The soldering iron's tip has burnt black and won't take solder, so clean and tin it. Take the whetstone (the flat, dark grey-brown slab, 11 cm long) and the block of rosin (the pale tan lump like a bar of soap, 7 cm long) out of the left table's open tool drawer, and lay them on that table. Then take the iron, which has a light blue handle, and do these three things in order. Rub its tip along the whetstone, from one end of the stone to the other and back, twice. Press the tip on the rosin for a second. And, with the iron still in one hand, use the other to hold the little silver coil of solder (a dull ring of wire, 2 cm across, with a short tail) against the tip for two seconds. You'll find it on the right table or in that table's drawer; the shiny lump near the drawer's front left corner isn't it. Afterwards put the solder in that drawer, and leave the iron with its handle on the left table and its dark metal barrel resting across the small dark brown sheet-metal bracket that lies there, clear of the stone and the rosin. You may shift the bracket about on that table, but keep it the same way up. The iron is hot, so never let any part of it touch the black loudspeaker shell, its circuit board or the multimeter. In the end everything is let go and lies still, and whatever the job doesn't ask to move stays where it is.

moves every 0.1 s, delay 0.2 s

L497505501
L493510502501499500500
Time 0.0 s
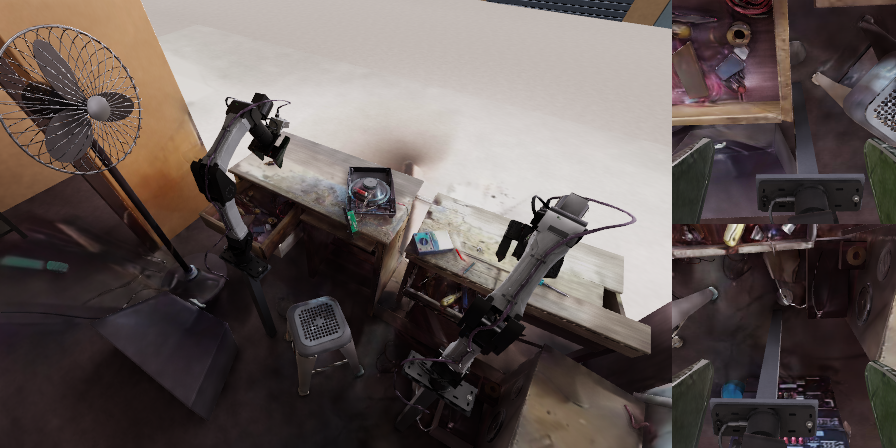C547 R630672371524588542584503447087 L445673488525589538584499446087

L485521504502499501500
L477526506505498501500
L479520507507499500500
L481519510509499500493
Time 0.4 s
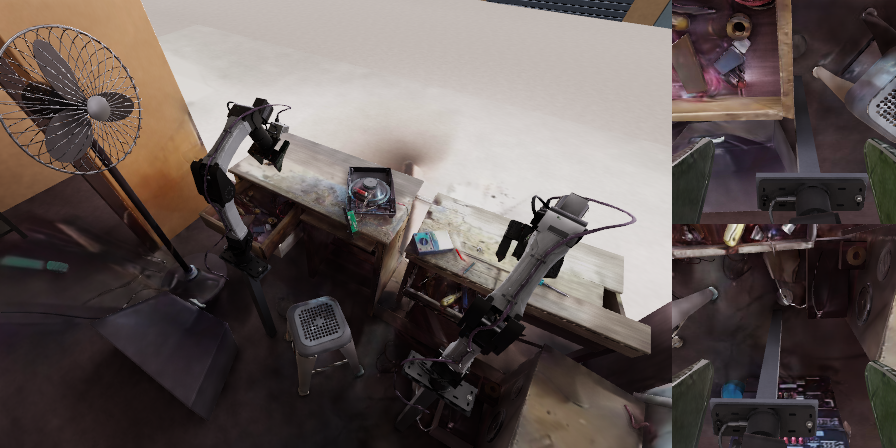C547 R630672371524588542584503447087 L440683488522591536586500449087

L481521513510500499493
L477527513509499500495
L483519512508500500500
L485518514509501499500
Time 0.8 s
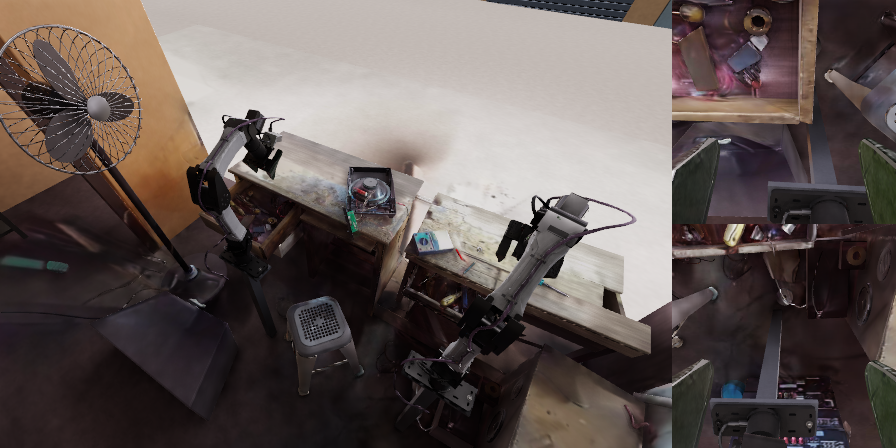C547 R630672371524588542584503447087 L432693489519590540588503452081

L484520514510501499500
L478527512509500500500
L484518511508501500500
L484518514509502500493
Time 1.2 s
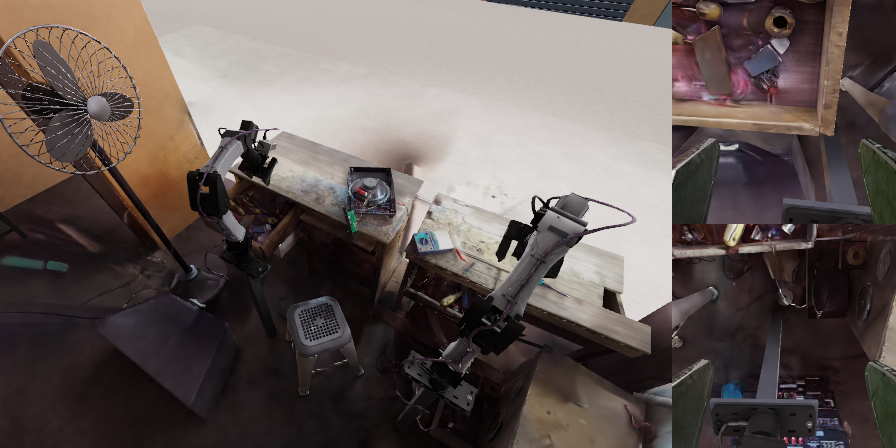C547 R630672371524588542584503447087 L426703491516589544589506455081

L483520515510502499493
L478527513509501500495
L484519512508501500500
L485517515510502500500
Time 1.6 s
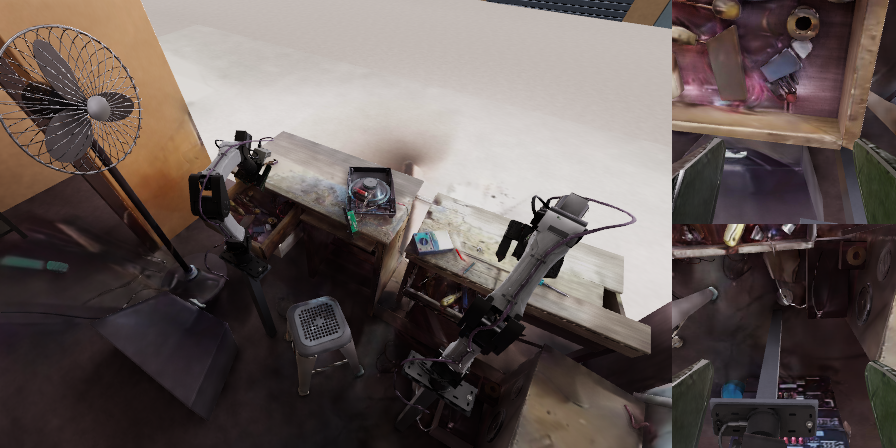C547 R630672371524588542584503447087 L419713492514587546590508457074

L483519516510501500500
L478526514510500500500
L483519513509501500500
L483519515509502501493
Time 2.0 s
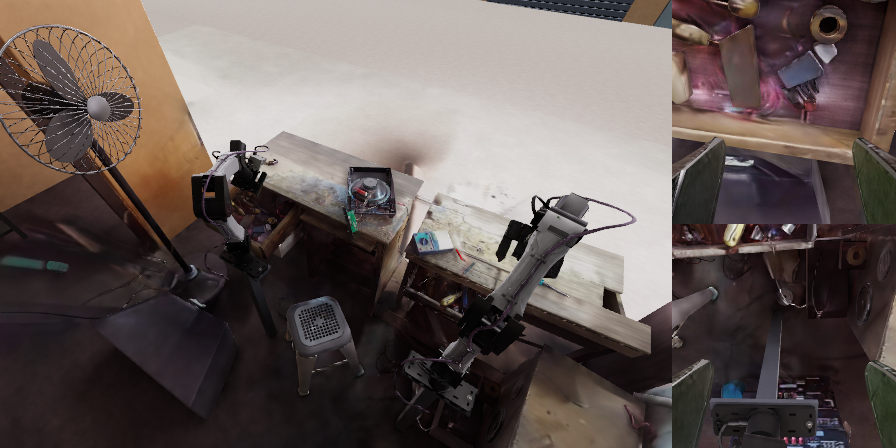C547 R630672371524588542584503447087 L412722494512586550591511460074

L482521517509502501493
L478530516508501501495
L483525513507501500500
L482523515508501501500
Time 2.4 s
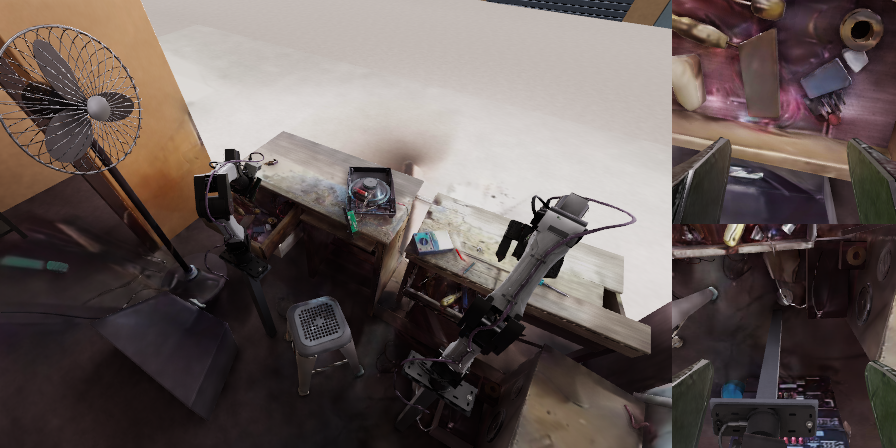C547 R630672371524588542584503446087 L406731496509584554592514463067

L481522518510501501500
L477529517509501501500
L482523514507501501500
L483523515507502501493
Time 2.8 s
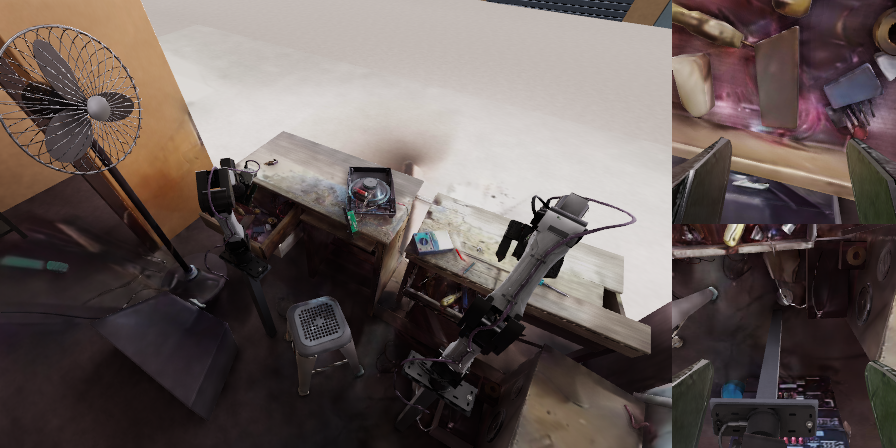C547 R630672371524588542584503446087 L400740497507582557592516465067

L484523517507502501493
L484528513505501500500
L488523511504502500500
L493516511503502499500
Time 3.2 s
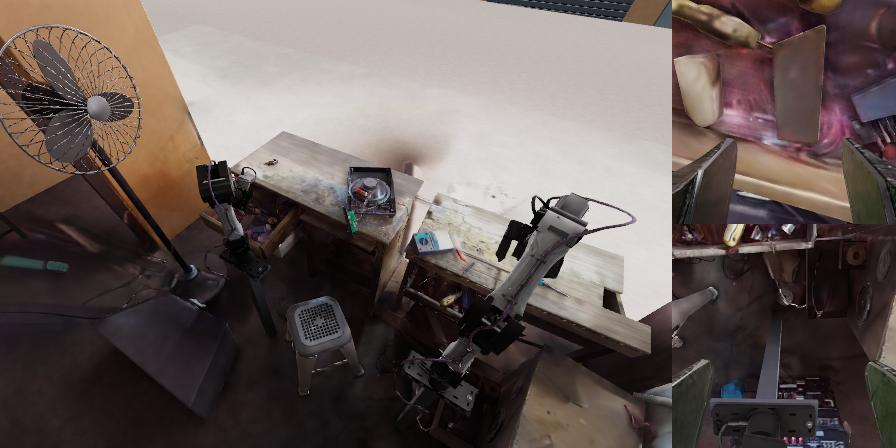C547 R630672371524588542584503446087 L394750499506581558593517467060

L496513510502502498500
L498514507500502498500
L498512507499502498500
L498508508
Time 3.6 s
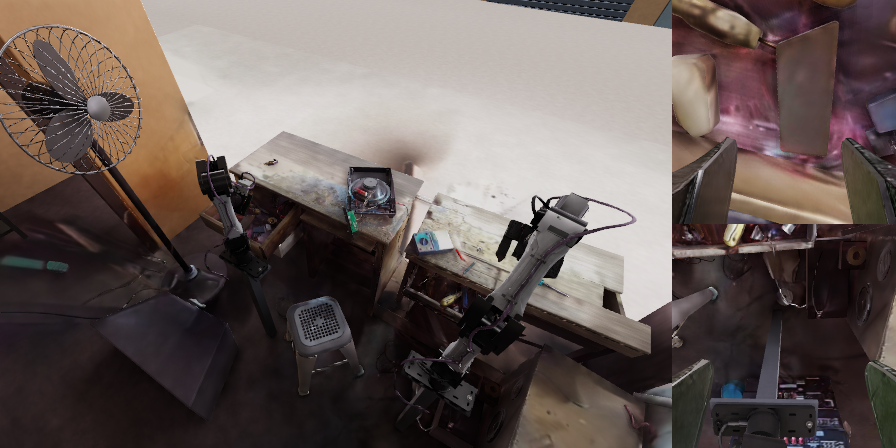C547 R630672371524588542584503446087 L393757500507583556593515466060

L497505509501502498500
L497503510501502498500
L497504510500501498500
L498505509
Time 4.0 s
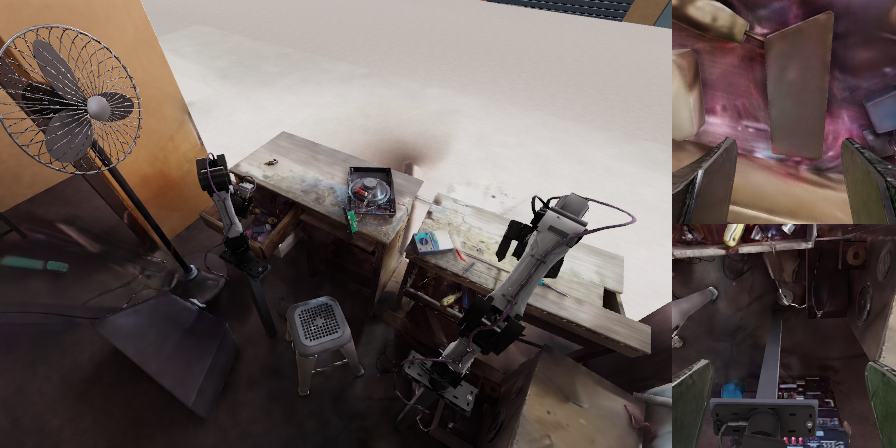C547 R630672371524588542584503446087 L393760500508584554593513466060

L499504507
L499501507
L499499507
L499498507
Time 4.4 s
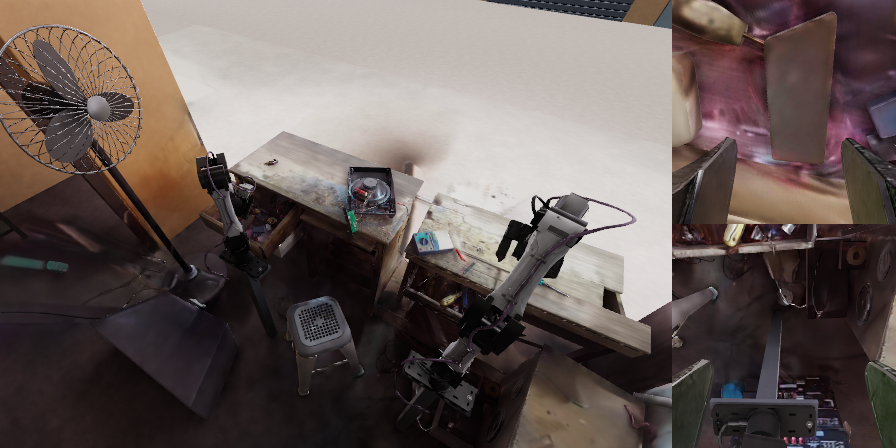C547 R630672371524588542584503446087 L393761500508585553593512466060

L499498507
L499498506
L499498506
L499498506
L499499506
L499498506
L499499506
L499499506
L499498505
L499498505
L499498505
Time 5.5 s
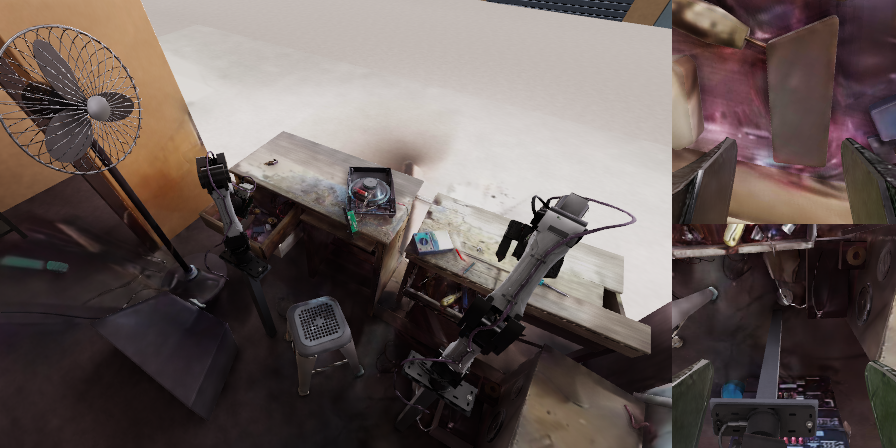C547 R630672371524588542584503446087 L392761501508584553593512466060

L499498505
L499498505
L499498505
L499499504
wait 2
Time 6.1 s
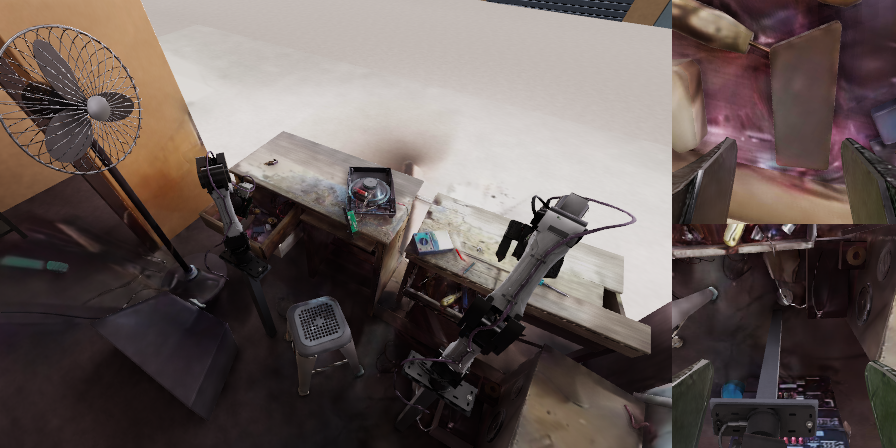C547 R630672371524588542584503446087 L392761502509584554593512465060

hold
hold
L501506501498501499500
L501511501496501499500
L502522501493501498500
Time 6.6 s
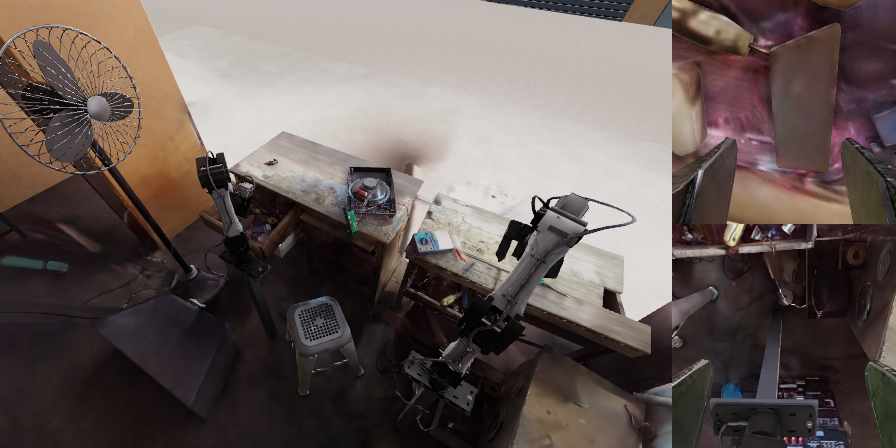C547 R630672371524588542584503446087 L392762502510584553593511465060

L503528499492500497500
L504526498492500497500
L504521498494500498500
L503516500495501498500
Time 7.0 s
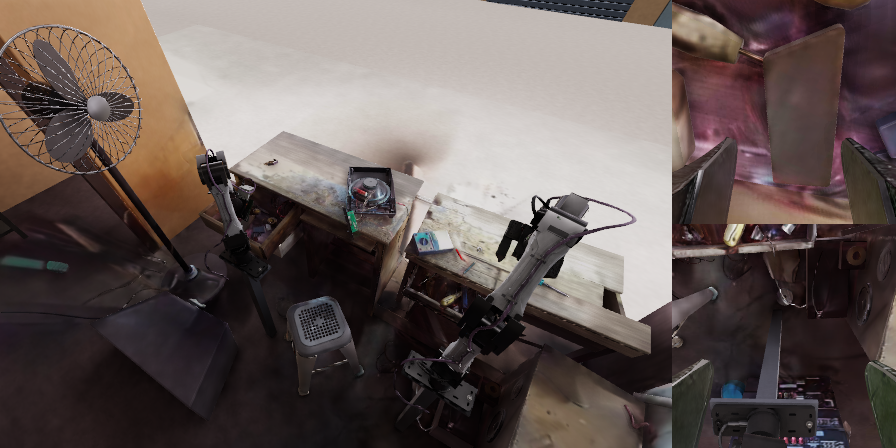C547 R630672371524588542584503446087 L392769502513587547593506464060

L503513501496500499500
L504513499496500499500
L504512497496500499500
L503513496496500499500
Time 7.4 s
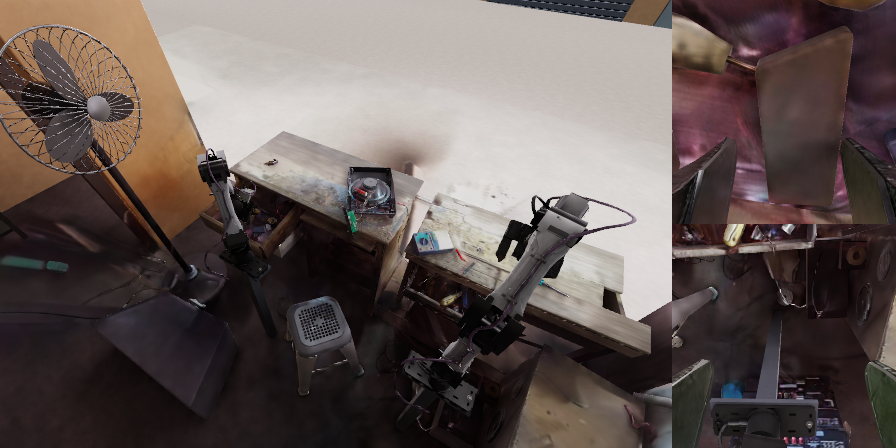C547 R630672371524588542584503446087 L392773503514589544593504464060

L503514496495500499500
L503517495495500499500
L502520492494500500500
L501521490493499501500
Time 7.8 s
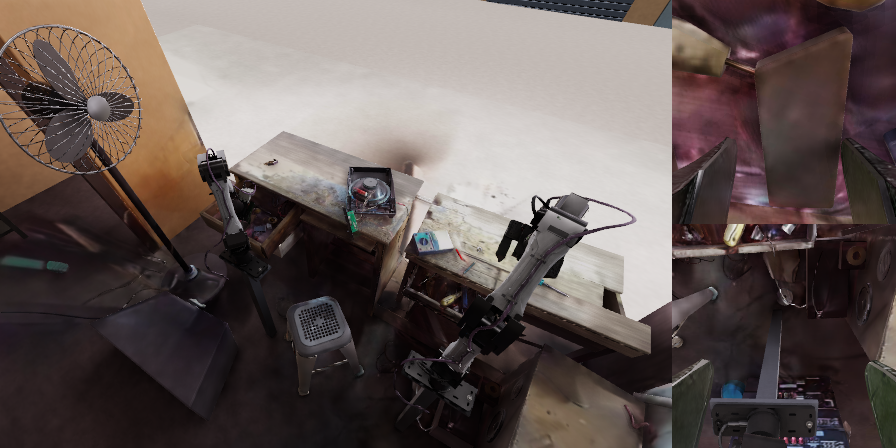C547 R630672371524588542584503446087 L393773505517588545593501463060

L500520487492499503500
L498520484492499504500
L496520482492498505460
L496520482491498505460
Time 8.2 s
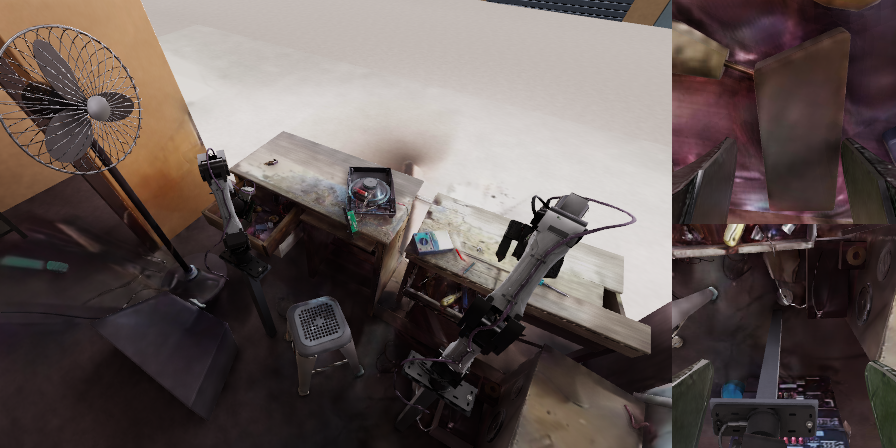C547 R630672371524588542584503446087 L394773507521586546592498462060

L492519484492498508460
L500500500500500500475
L500500500500500500487
L502499497
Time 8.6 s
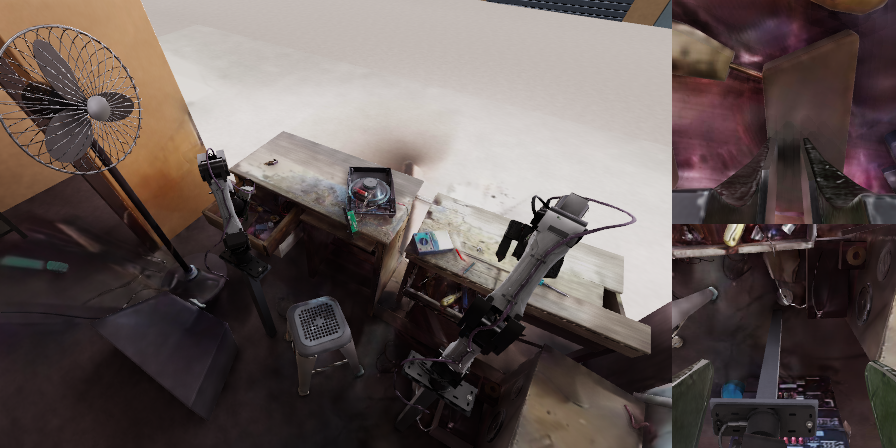C547 R630672371524588542584503446087 L393773508521586547593498462000

L501499497
L502494497
L503489496
L501485492498501500500
L500481488497502500500
L495484480494504501500
L492489473491505501500
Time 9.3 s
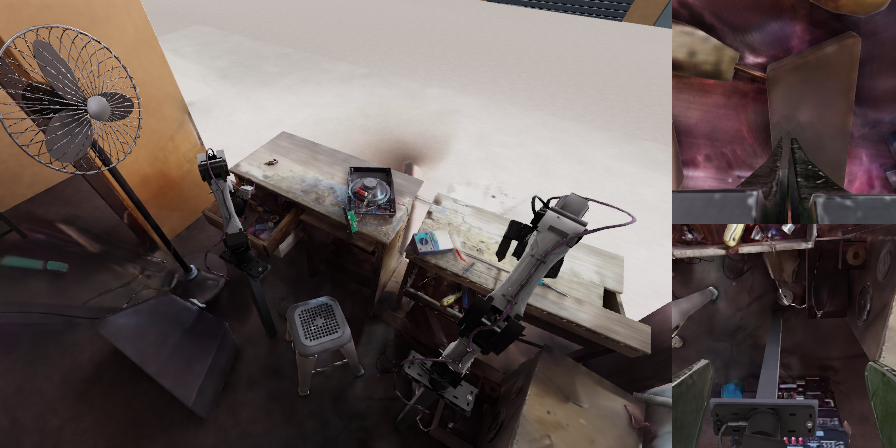C547 R630672371524588542584503446087 L392770508520586547592500461000

L492495468489506501500
L492496466488506501500
L494495470491506501500
L495493474493504501500
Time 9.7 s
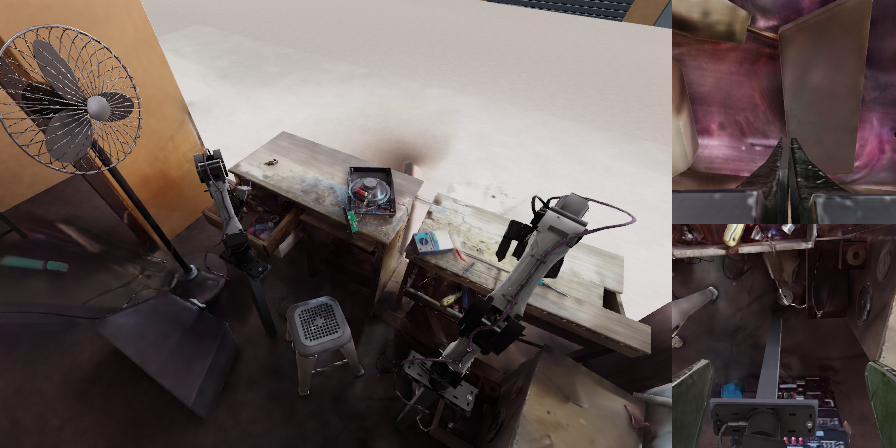C547 R630672371524588542584503446087 L389770502521589541591498458000

L496493477495503501500
L497493477495502500500
L499495476495501499500
L501497474495501499500
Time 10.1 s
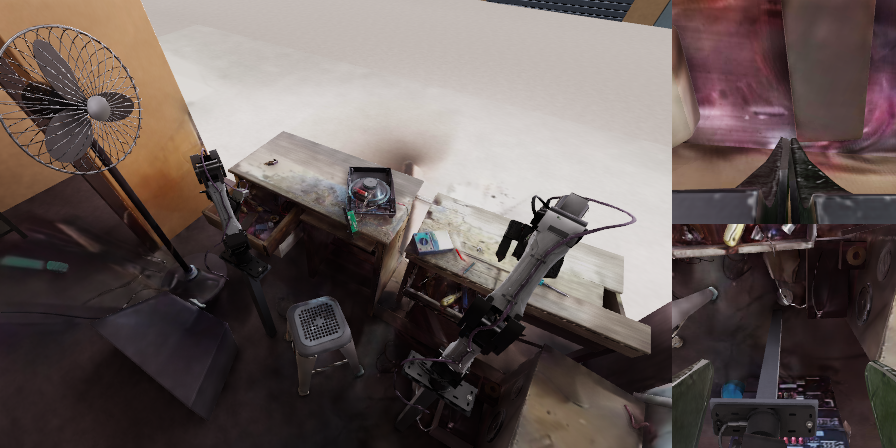C547 R630672371524588542584503446087 L385769499520590540590499456000

L505497477495501498500
L509498480495501498500
L512494487495501498500
L515491491495501498500
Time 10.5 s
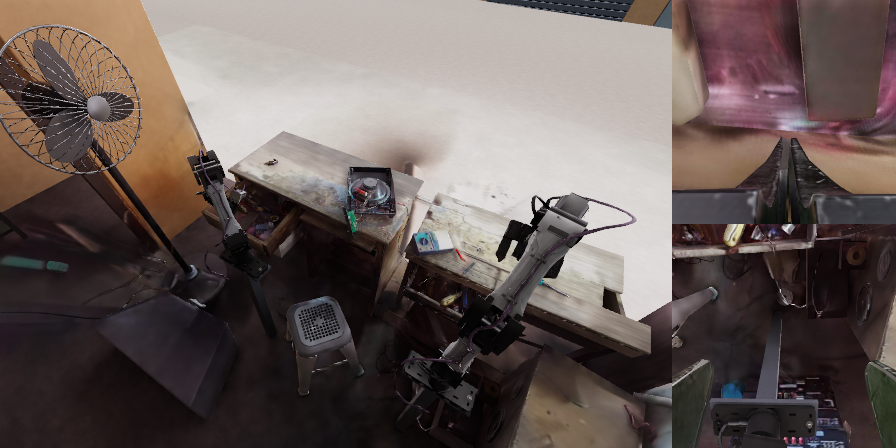C547 R630672371524588542584503446087 L383769497520590539590500456000

L519488496497500498514
L521485501499499498513
L523485505501497499533
L522487505503495500523
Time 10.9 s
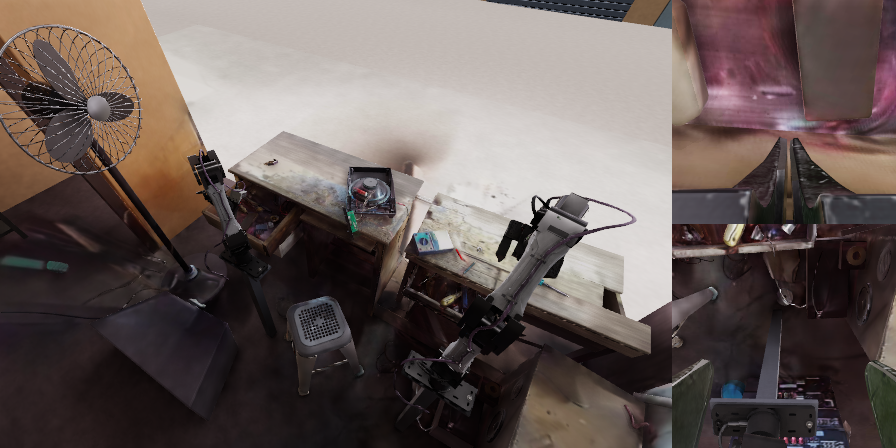C547 R630672371524588542584503446087 L385767498520589540589500455013

L521489503504493500537
L518491503505493501524
L512492504505493502514
L509494505504493502514
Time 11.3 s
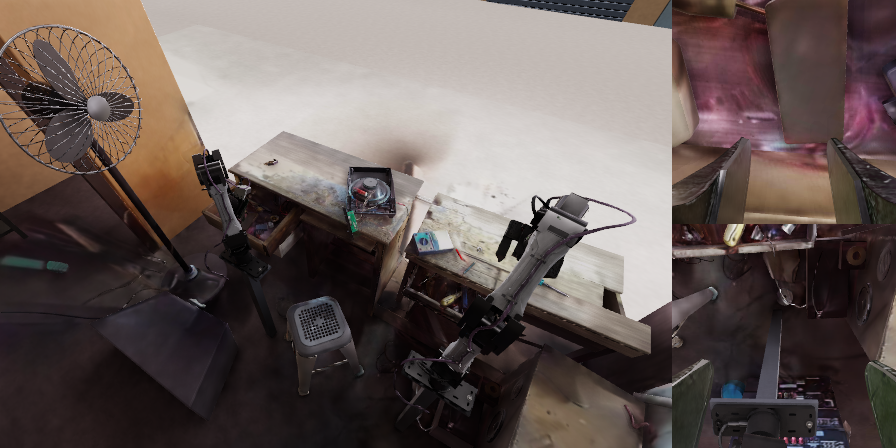C547 R630672371524588542584503446087 L392764502520587545590502457058

L507497504502494502514
L506498502501494502509
L504502498499495502500
L503506495497496502500
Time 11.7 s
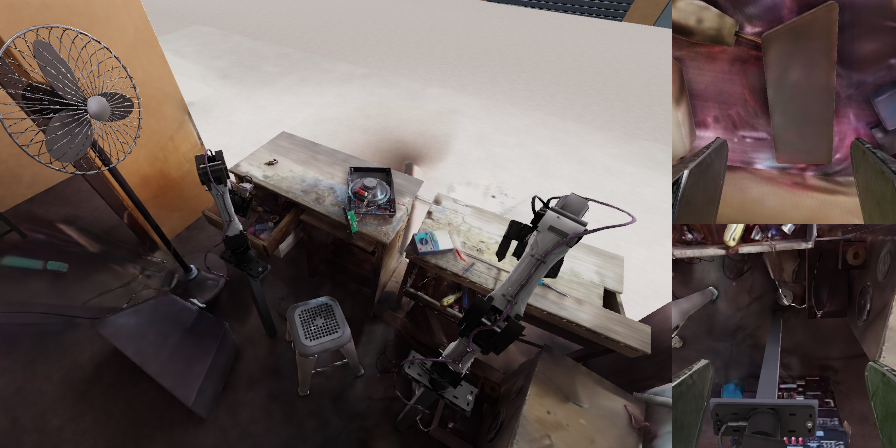C547 R630672371524588542584503446087 L393764505518585550591504459071

L502509492496496501500
L503509491495497501500
L503509490495497501500
L503507491495497501500
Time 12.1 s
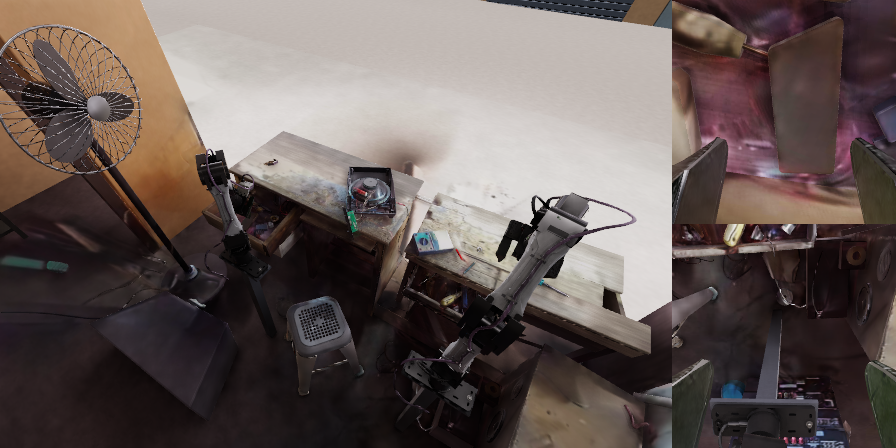C547 R630672371524588542584503446087 L393764506518584551592504461071

L503506491496498501500
L503506491496498501500
L503506491496498501500
L503506491496498501500
L503506491496498501500
L503506491496498501500
L503505492496498501500
L501504494497499500500
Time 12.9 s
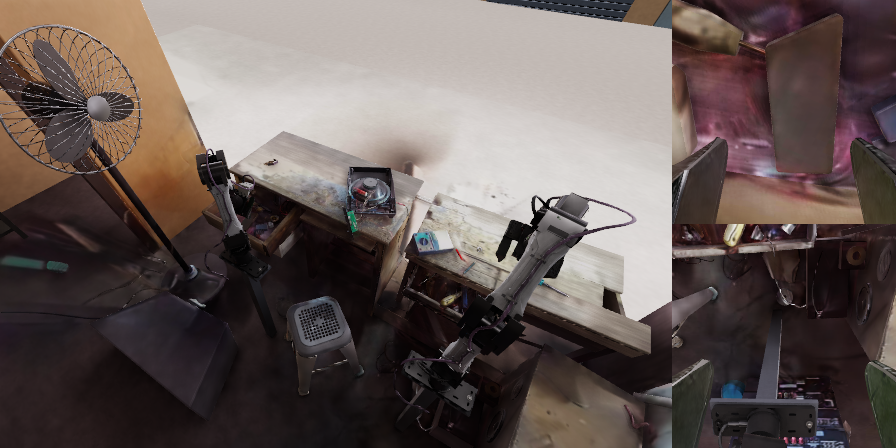C547 R630672371524588542584503446087 L394765505517585549592504461071

L501503495
L500503496
L500502496
L500502496
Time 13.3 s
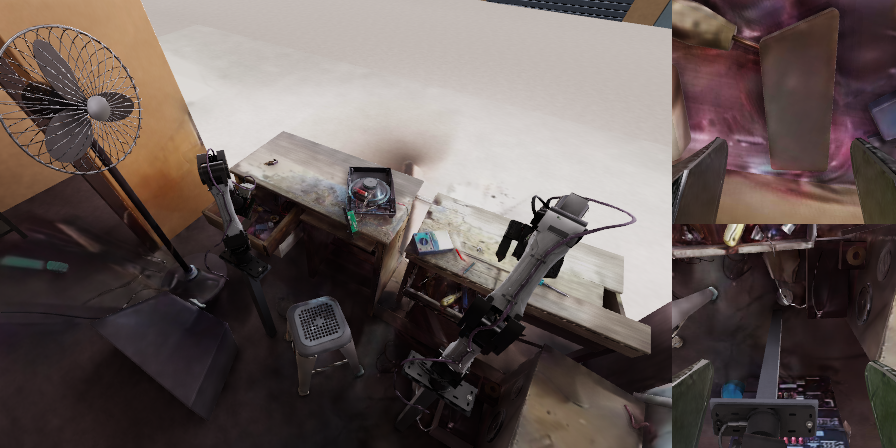C547 R630672371524588542584503446087 L394765504516586548592504462071

L500501496
L500501496
L500501496
L500502496
L500501496
L500501496
L500501497
L500501496
L499503494498500500500
L498504492496501500500
L495507486493505500500
L493510480490508500500
L489510476488510501500
L487509474488511500500
L488505476491510500500
L491503477493508499500
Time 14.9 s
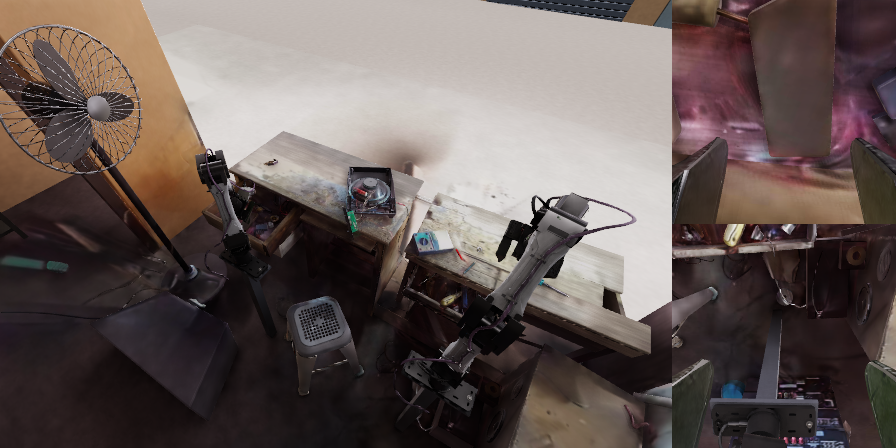C547 R630672371524588542584503446087 L391769499518590539589502455071

L493501479495506499500
L495500481496504498500
L498499484497503498500
L500499484497503498500
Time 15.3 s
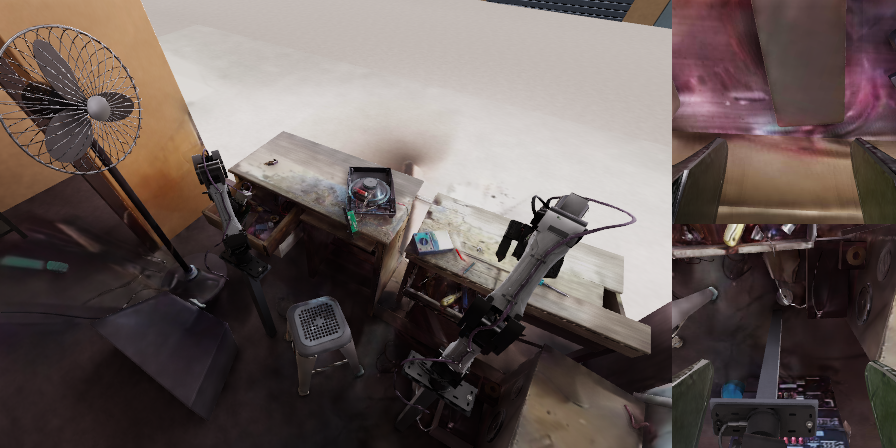C547 R630672371524588542584503446087 L387769495518592536588501452071

L501499483497503497500
L500498482497502497500
L501498482497501497500
L500498479496500497500
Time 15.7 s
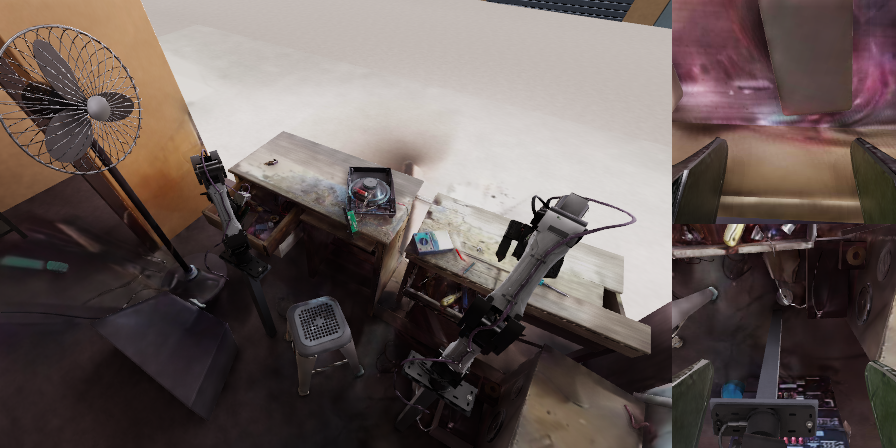C547 R630672371524588542584503446087 L386770494519591536587502450071

L498498477496500498500
L498498477496499498500
L499499478495499498500
L499500479494499499500
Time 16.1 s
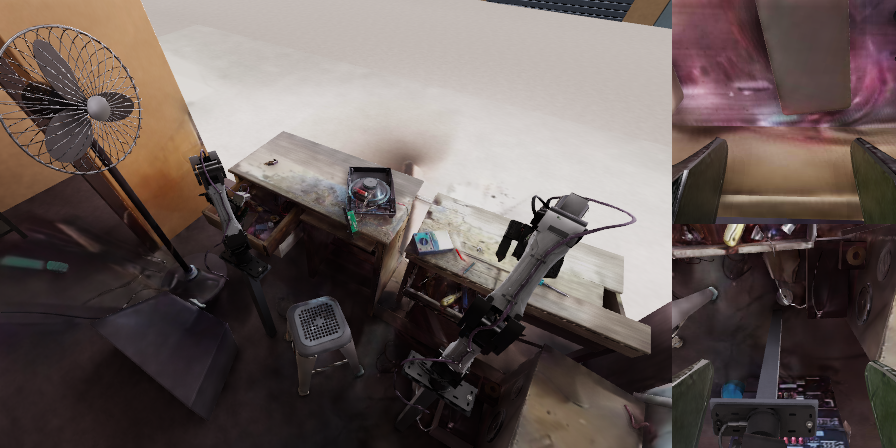C547 R630672371524588542584503446087 L386769494521590538586501449072

L500500480494499499500
L500500479494499499500
L500500480494499499500
L500500479494499499500
L500500479494499499500
L500500479494499499500
L500500479494499499500
L500500480494499499500
L500501481494499499500
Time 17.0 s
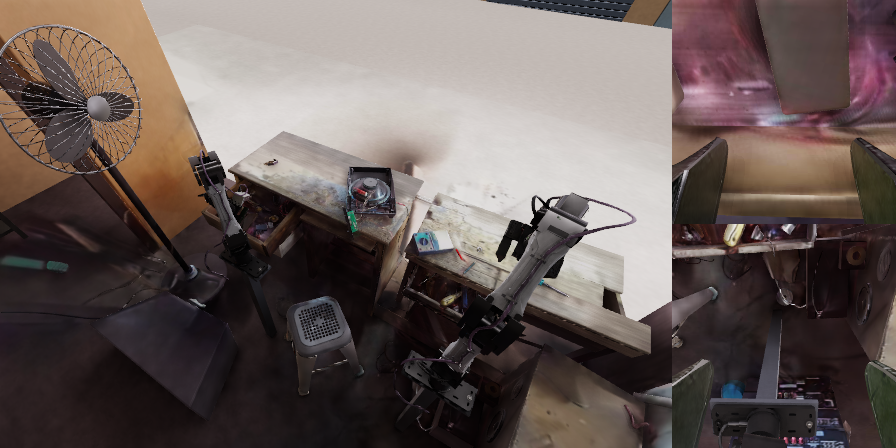C547 R630672371524588542584503446087 L386769493521590539586502449072

L501502483493499499500
L502502484493499499500
L502502485493499499500
L502502485493499499500
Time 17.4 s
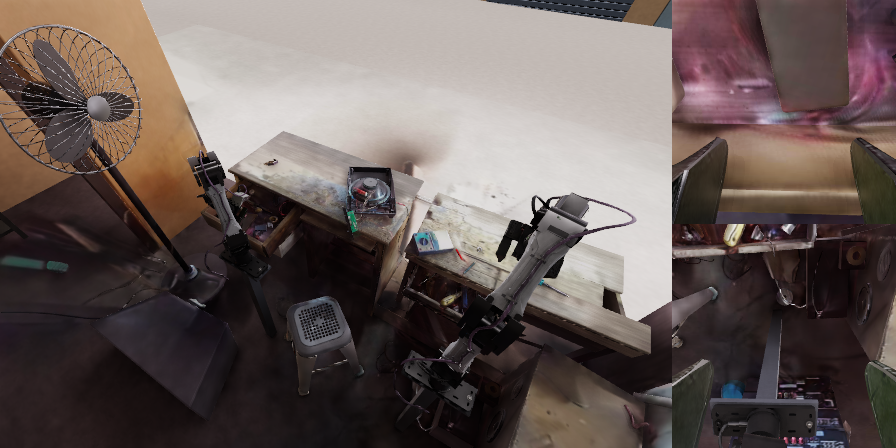C547 R630672371524588542584503446087 L385769492521590539586502449072

L502502485493499499500
L502502485493499499500
L502502485493499499500
L502502485494499499500
L502502486494499499500
L502502488495499499500
L503502490495499499500
L503502491496499499500
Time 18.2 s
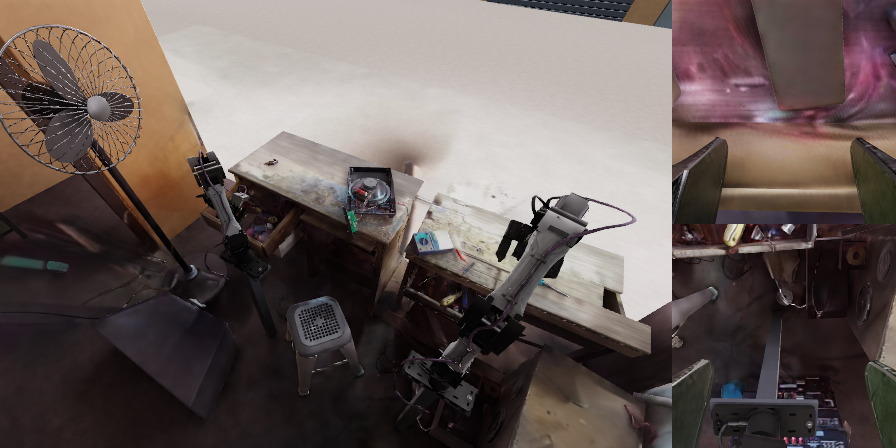C547 R630672371524588542584503446087 L385768491521590537586501449072

L503502492496499499500
L503502492496499499500
L503502492496499499500
L503502492496498499500
L503502492496498499500
L503502492496499499500
L503502492496498499500
L503502492496498499500
L503502492496499499500
L503502492496499499500
L505500497498497499500
L508498502499496500500
L513493513503493500500
L518488523506491501500
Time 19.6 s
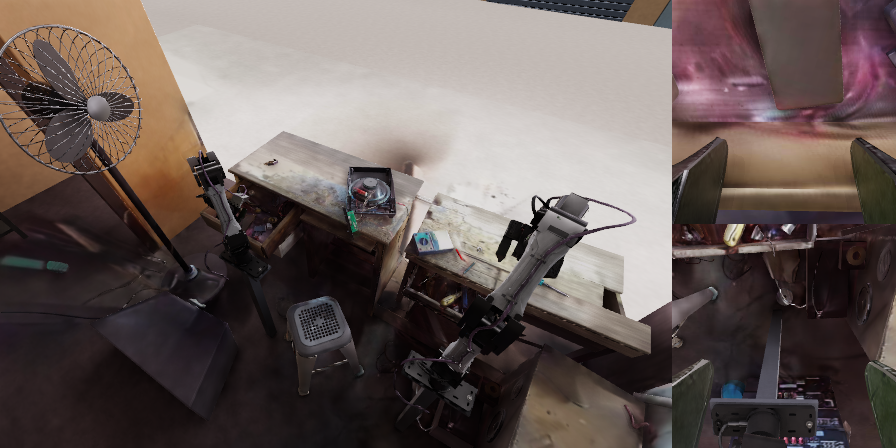C547 R630672371524588542584503446087 L386768490521591536586500450072

L515489525507492501500
L513486535511492501500
L510484541515493501500
L510481546517494502500
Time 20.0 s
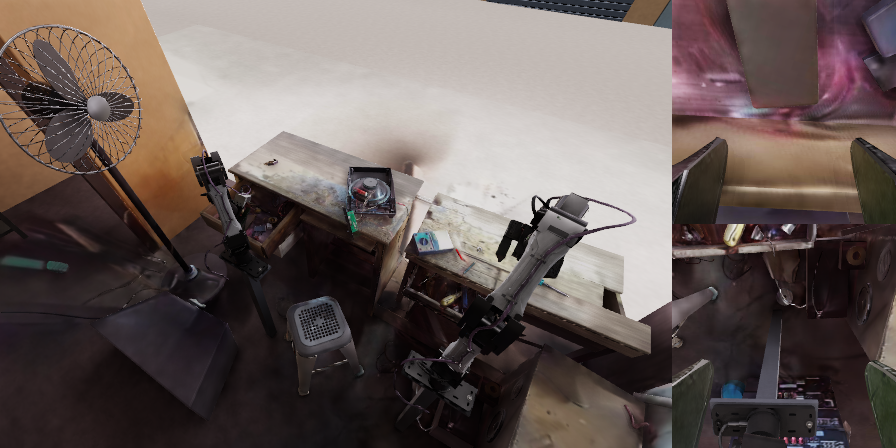C547 R630672371524588542584503446087 L390768489517593533590499456072

L509481546518495502500
L508486545516496501500
L507490542515497501500
L507493540513498500500
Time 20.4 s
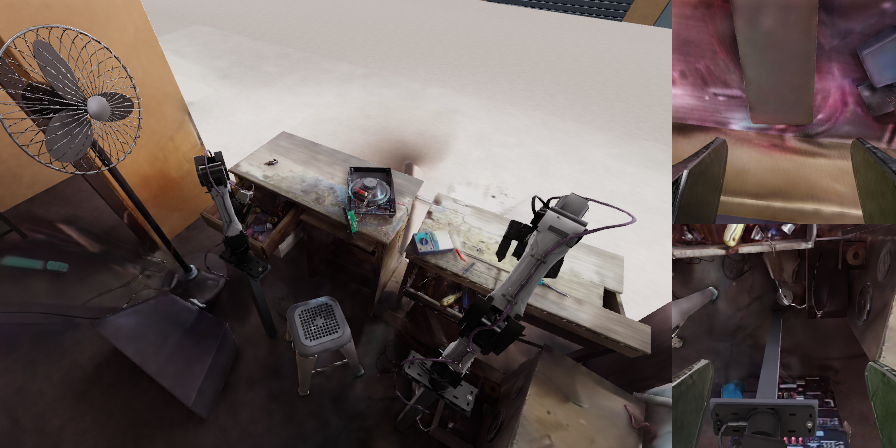C547 R630672371524588542584503446087 L392766494513592538593503462072

L506494538513499500500
L505497535511500499500
L504500534510501499500
L504501534510502498500
